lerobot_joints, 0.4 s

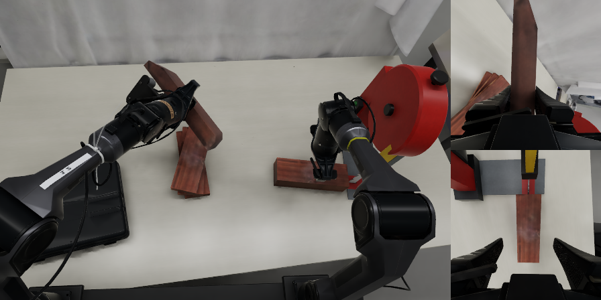R joints -1 103 -71 -12 65 100, 328 -351 127, -2 -20 -98, -99 11 0, 99. L joints -35 109 -83 11 22 -85, 442 5 205, 64 -36 -68, 40 -61 69, 40. Camera -9 -7 869, 44 -11 -89, -5 -99 10
{"right_j1.pos": -0.7, "right_j2.pos": 103.1, "right_j3.pos": -70.8, "right_j4.pos": -12.2, "right_j5.pos": 64.8, "right_j6.pos": 100.2, "right_grip.pos": 99, "left_j1.pos": -35.3, "left_j2.pos": 109.1, "left_j3.pos": -83.1, "left_j4.pos": 10.8, "left_j5.pos": 22.5, "left_j6.pos": -84.8, "left_grip.pos": 40}

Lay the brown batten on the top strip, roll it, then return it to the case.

{"right_j1.pos": -0.7, "right_j2.pos": 103.1, "right_j3.pos": -70.8, "right_j4.pos": -12.2, "right_j5.pos": 64.8, "right_j6.pos": 100.2, "right_grip.pos": 100, "left_j1.pos": -26.3, "left_j2.pos": 97.5, "left_j3.pos": -61.4, "left_j4.pos": 11.7, "left_j5.pos": -19.6, "left_j6.pos": -96.5, "left_grip.pos": 20}
